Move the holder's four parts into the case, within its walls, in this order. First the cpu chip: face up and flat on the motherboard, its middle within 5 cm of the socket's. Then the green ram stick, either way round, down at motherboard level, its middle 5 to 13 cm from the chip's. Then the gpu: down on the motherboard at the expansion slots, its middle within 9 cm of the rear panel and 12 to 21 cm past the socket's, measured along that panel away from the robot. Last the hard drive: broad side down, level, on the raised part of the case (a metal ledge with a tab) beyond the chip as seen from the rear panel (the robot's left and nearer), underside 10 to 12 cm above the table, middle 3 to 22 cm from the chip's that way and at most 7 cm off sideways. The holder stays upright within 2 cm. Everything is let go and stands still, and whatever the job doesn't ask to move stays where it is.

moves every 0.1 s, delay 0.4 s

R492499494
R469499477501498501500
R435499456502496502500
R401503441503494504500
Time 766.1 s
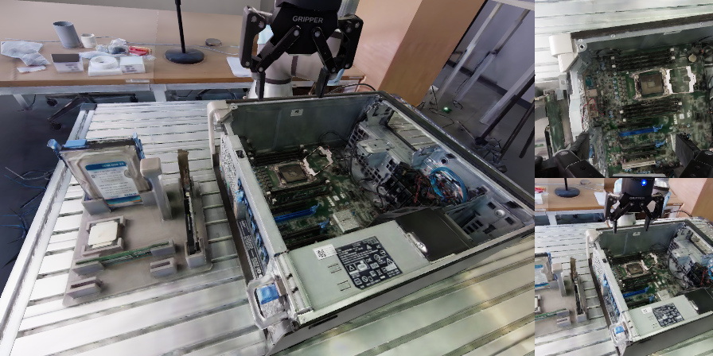C546 R514545331502600504598497519088

R378510439504493504500
R367519447505493503500
R369526460505493502500
R389527475504495501500
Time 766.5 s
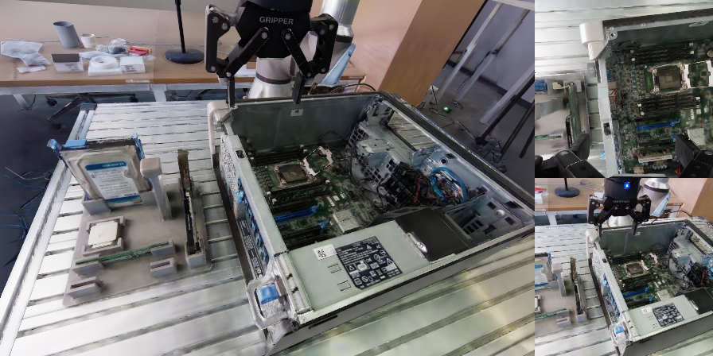C546 R504544324501600506598498522088

R425520486503496501500
R465510495
R491502499
hold
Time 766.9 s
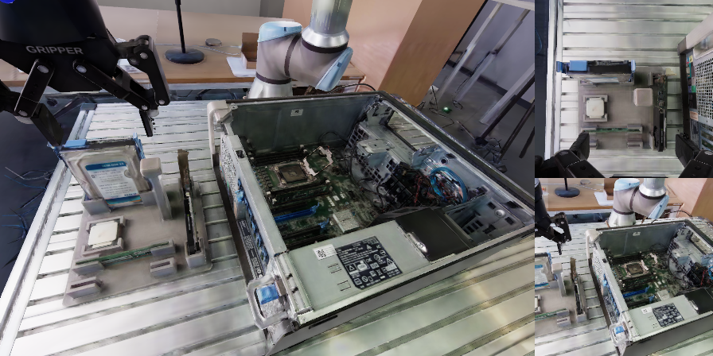C546 R454551304496599511595500531088

hold
hold
R498510499
R496536496
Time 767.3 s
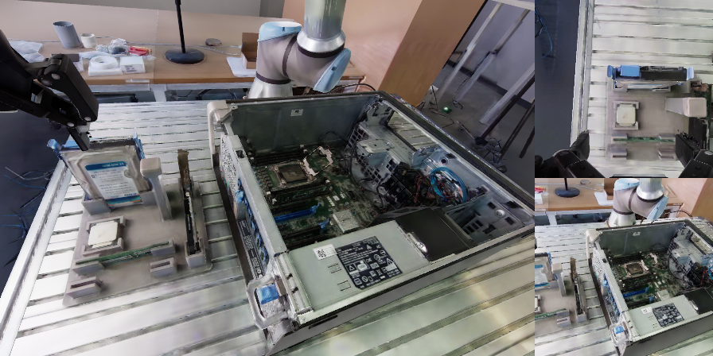C546 R440555301495599513594500533088

R493569495
R494594498
R497599503500501500500
R502588507
R503559507
R502528504
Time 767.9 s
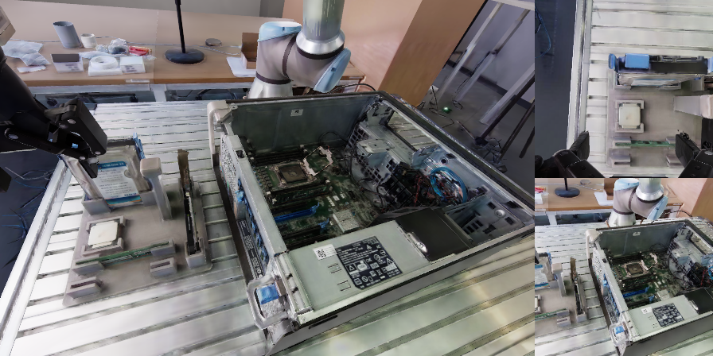C546 R439570300495599513594500533088

R500508501
hold
hold
hold
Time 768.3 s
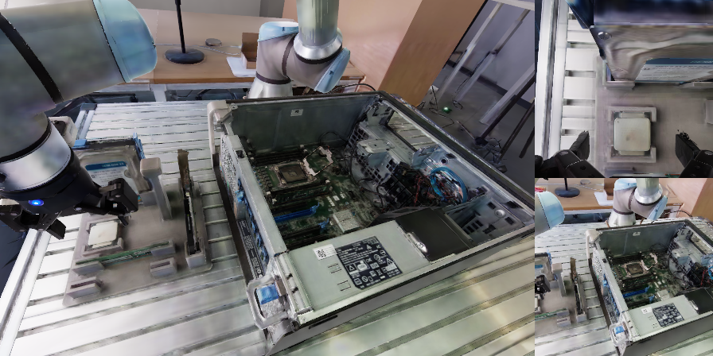C546 R439597302495599513595500532088

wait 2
R500505500500501500469
R501509500500501500469
R501510500500501500469
R501508500500500499484
R501505500
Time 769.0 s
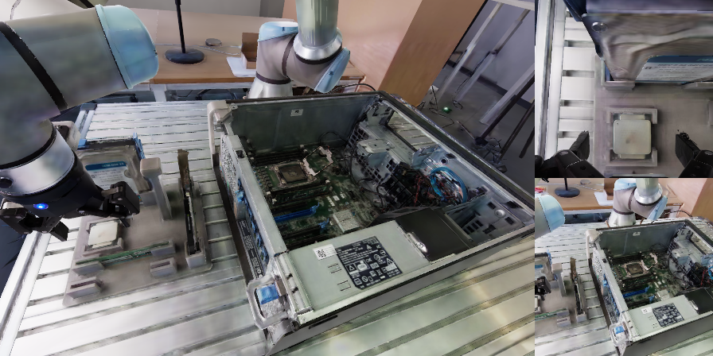C546 R439598302495599513595500532088

R501504500
R500501500500500500460
R500501500500500500460
R500500500500500500460
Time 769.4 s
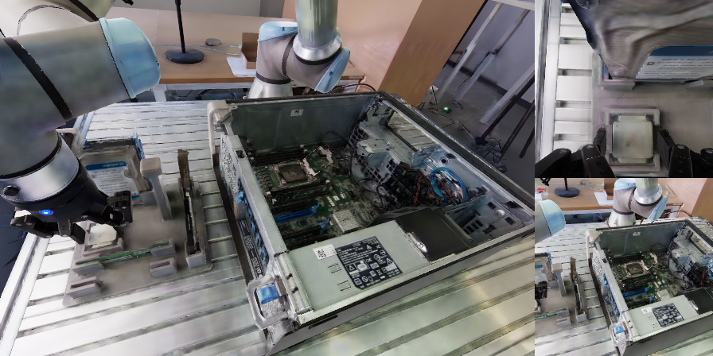C546 R439601302495599513595500531057

R501500500500500500460
R501500500500500500460
R501500500500500500460
hold
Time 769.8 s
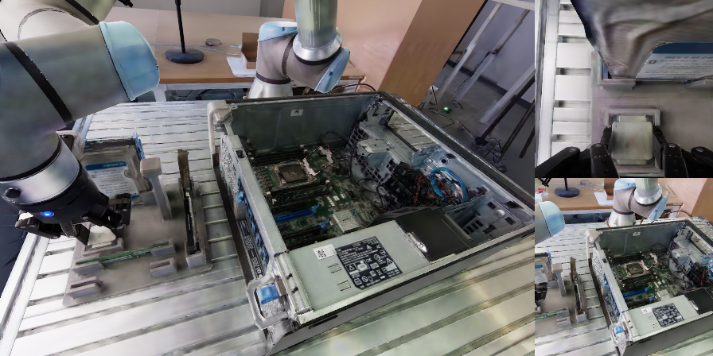C546 R439602302496599513595500531045

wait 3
R500493500
R500485500
R500468500
R500456499
R502443501500499501490
R504437503500498501490
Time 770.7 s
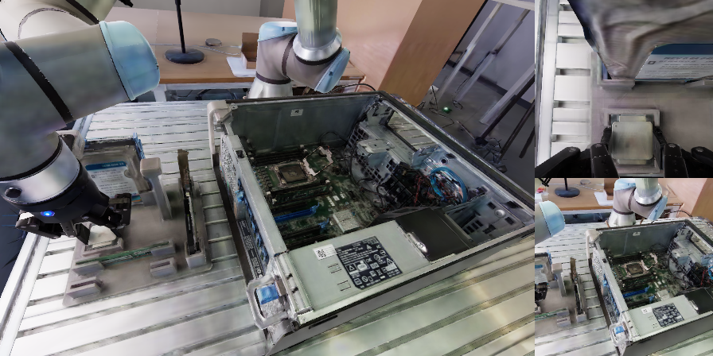C546 R439601302496599513595499531044

R514436510
R523439516
R535449525
R540456530
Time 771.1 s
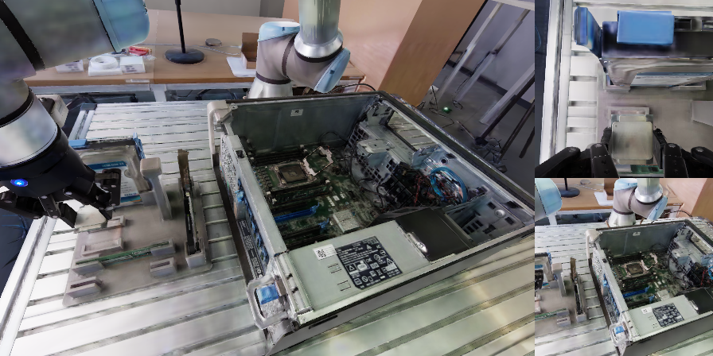C546 R440586303496599514595499532044

R545462533
R546463533
R546464534
R546464534
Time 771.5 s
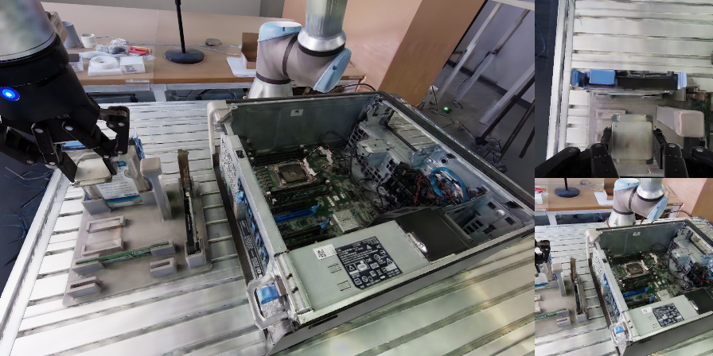C546 R447567308495599514594500533044

R546463534
R546463534
R546464534
R546464534
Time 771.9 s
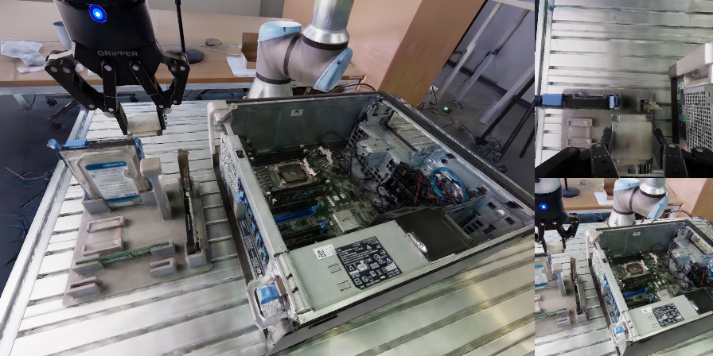C546 R465553321495599514594500533044

R546464534
R546464535
R530477522
R513490510
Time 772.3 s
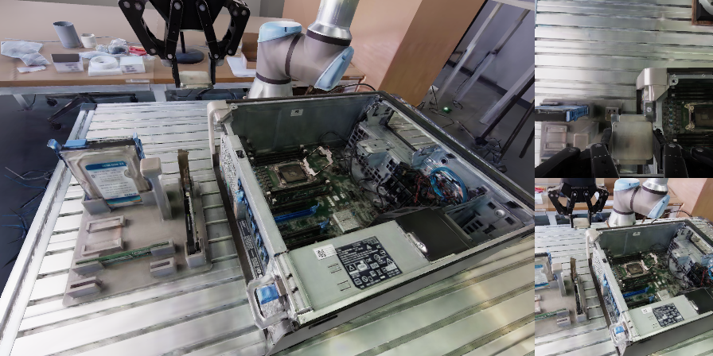C546 R481540334495599514594500533044

hold
hold
hold
hold
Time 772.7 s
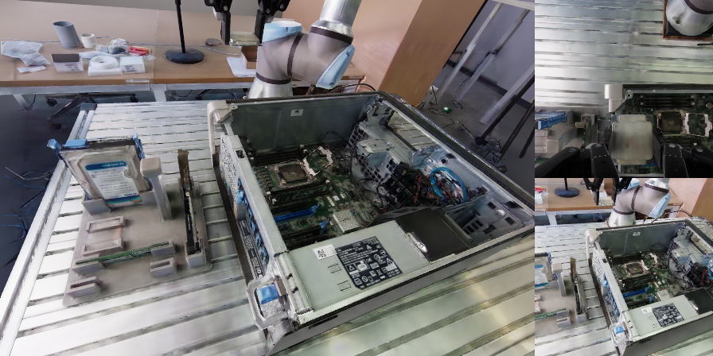C546 R495529344495599513594500533044

R502504498
R506520493
R514543489
R523566487
R532580490
R539589497
R544591506
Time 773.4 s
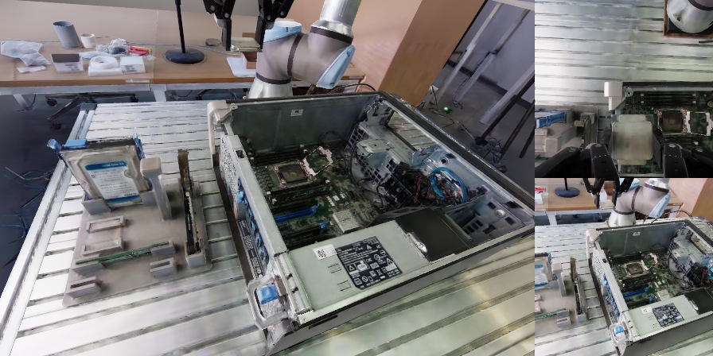C546 R496533342495599513594501533044

R546588516
R545578524
R539566528
R531549526
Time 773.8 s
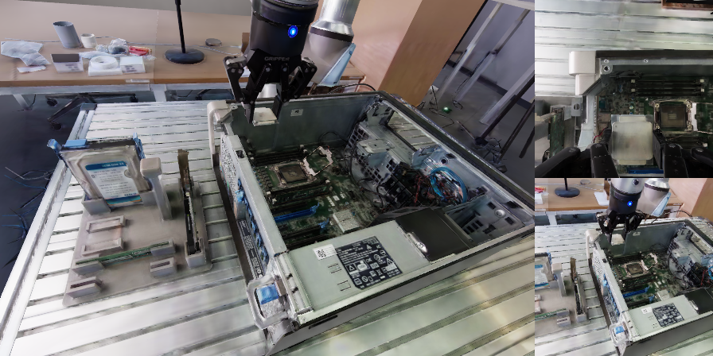C546 R507562340495599513594500533044

R519531518
R509513509
R502504502
hold
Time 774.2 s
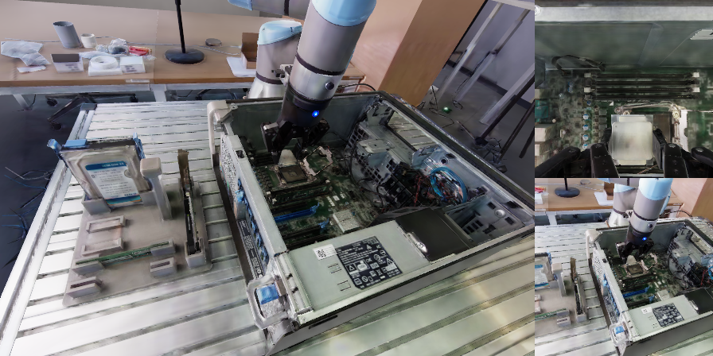C546 R521586346495599513594500533044

hold
hold
hold
R502502498
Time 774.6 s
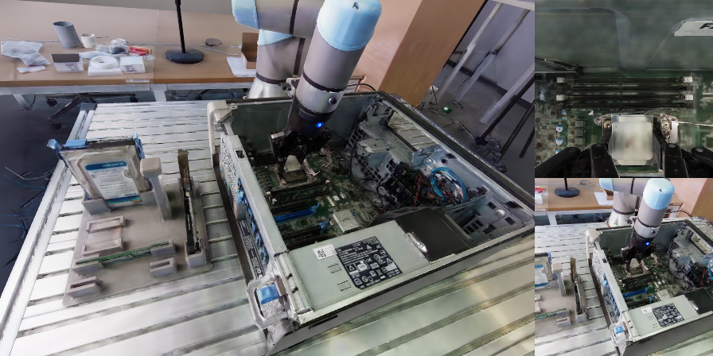C546 R525594351495599513594500533044

R503504496
R503505494
R503505494
R503505494
R503504495
R502503496
R501501497
R500501498500499500514
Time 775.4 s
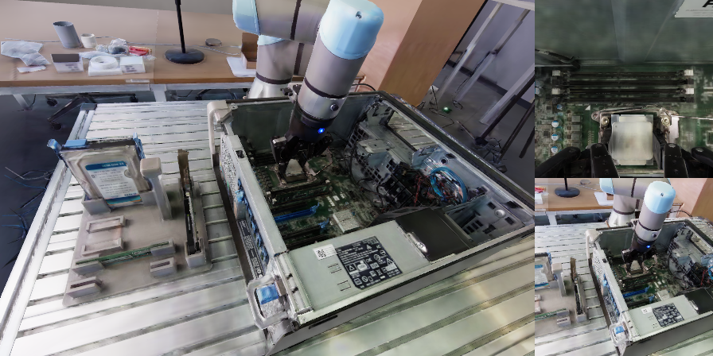C546 R526596349495599513594500533044

R500500499500499500510
R500499500500499500510
R500499500500500500506
R500489500
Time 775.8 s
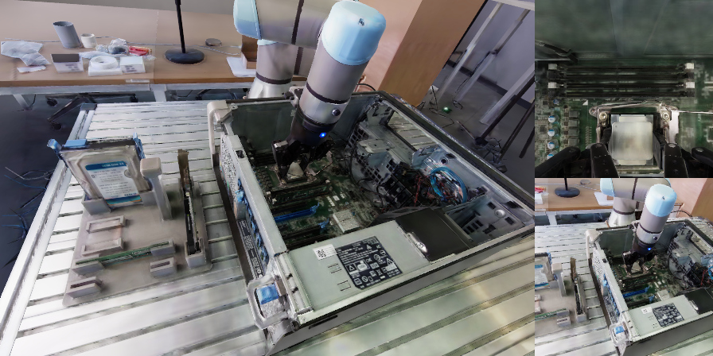C546 R527597348495599513594500533044

R500479499
R500458499500500500464
R500446500500500500464
R498437499499496499465
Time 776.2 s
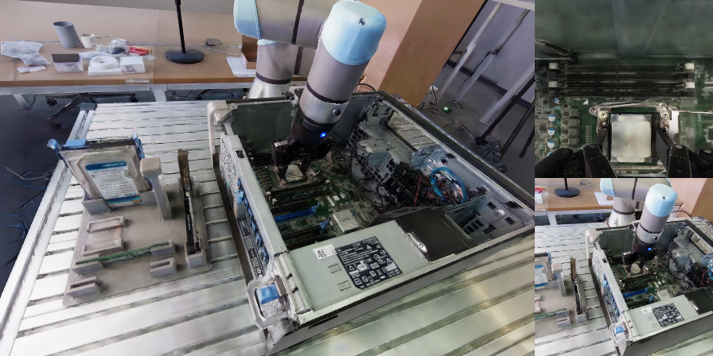C546 R527597348495599514594500534054

R497438498499493498480
R489440491498486497494
R482442485498481496500
R471451477497477496500
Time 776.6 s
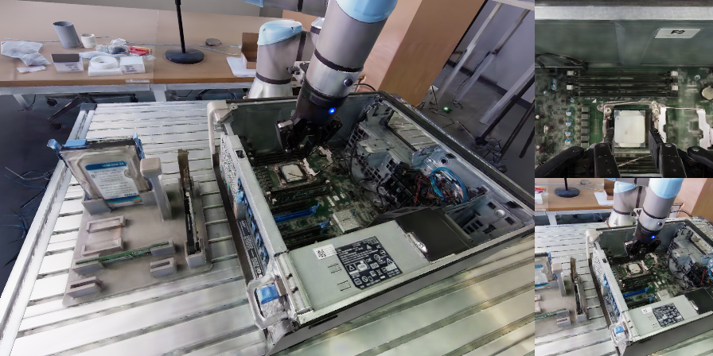C546 R527582348495599514594500534032

R465457473498477495500
R460464470498478495500
R458466468498478495500
R457467467498478496500
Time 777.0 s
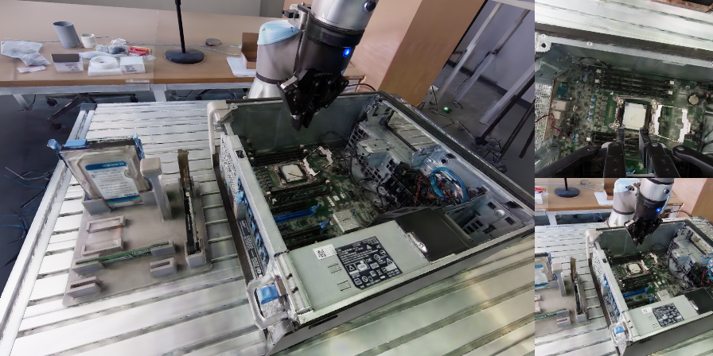C546 R523561344497599511586497551018

R457467467498478496500
R458467468498478495500
R458467468498477495500
R473479480499485497500
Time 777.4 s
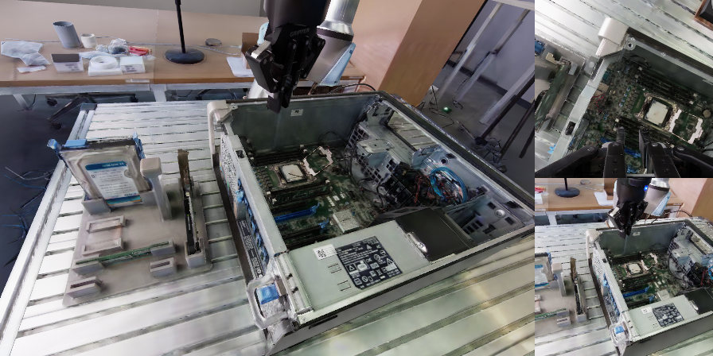C546 R511549335500600508571495570018

R488492491499494499500
hold
hold
hold
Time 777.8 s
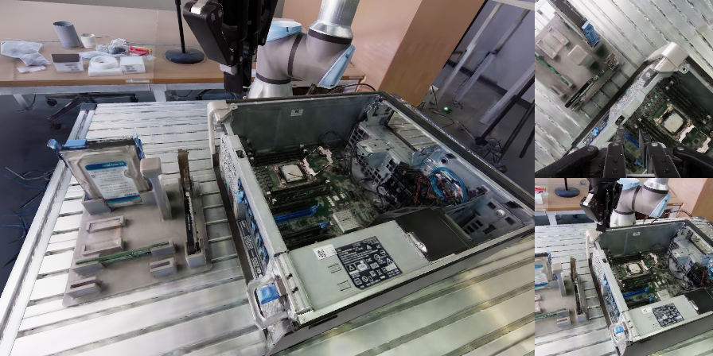C546 R494535322504600505546494589018

hold
R498502499500499500500
R493509493500496499500
R485520483500491498500
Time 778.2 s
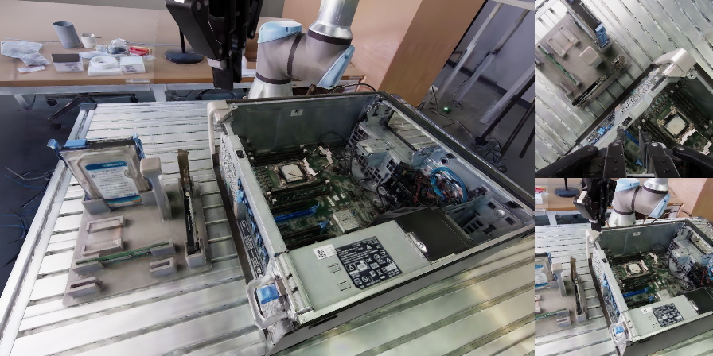C546 R492534320504600505543494590018

R477532474500486497500
R470541469500482496500
R465550466499479496500
R462557466498478495500
R461564467498477495500
R461567470498476495500
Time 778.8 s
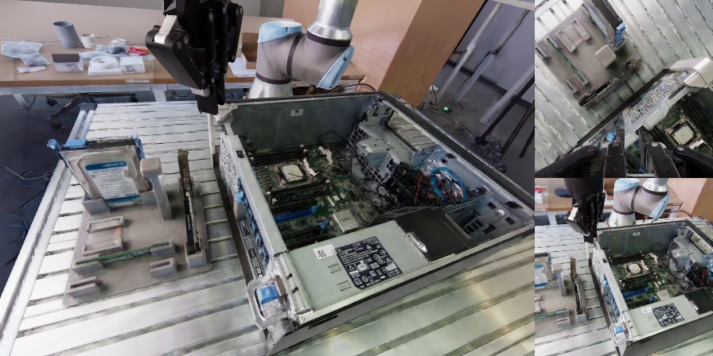C546 R487542314506600505532493594018

R462569474498476495500
R466567479497478495500
R470562484497481495500
R476553488497484496500
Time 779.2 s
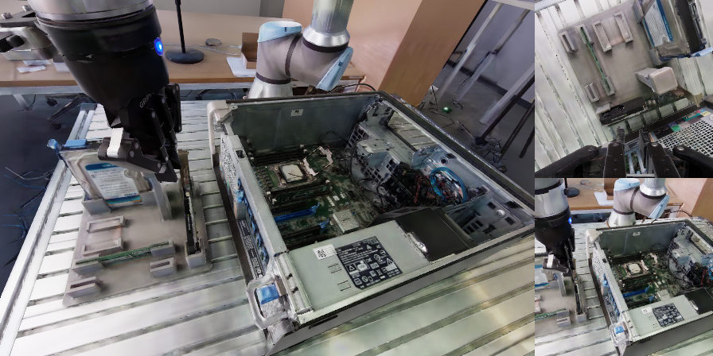C546 R473563303511599506505494600018

R481541492498487497500
R489526496498492498500
R495512498499496499500
R499503499
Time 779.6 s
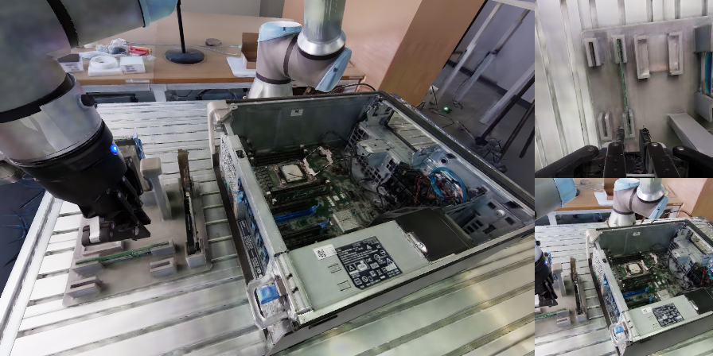C546 R462586295515599506478498597018

hold
hold
hold
R500504500
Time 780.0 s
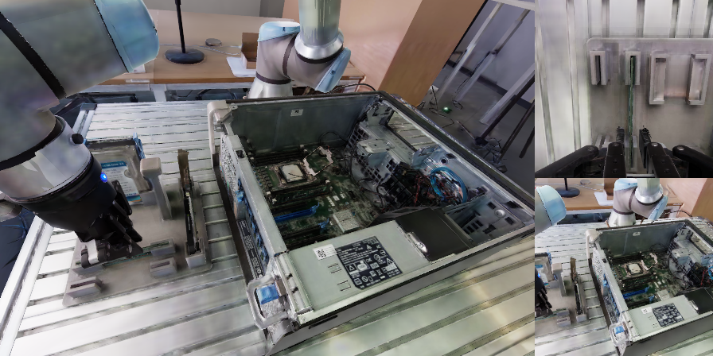C546 R458595294517598505469500595018

R500506500
R500508500
R501508501
R501508501
R500508501
R500506500
R500504501
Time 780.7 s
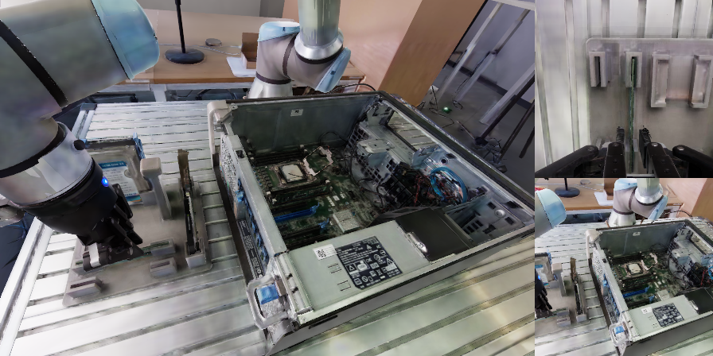C546 R457597294517598505468500595018

R500502501500500500482
R500501501500500500482
R500501500500500500483
hold
